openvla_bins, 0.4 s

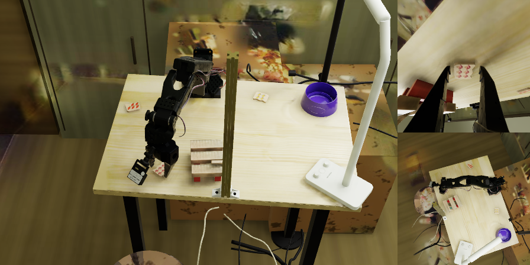R -87 85 1247, -4 75 66, -75 -46 48, 38. Camera 991, -1 -67 -74

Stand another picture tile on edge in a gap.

124 127 129 125 128 129 74
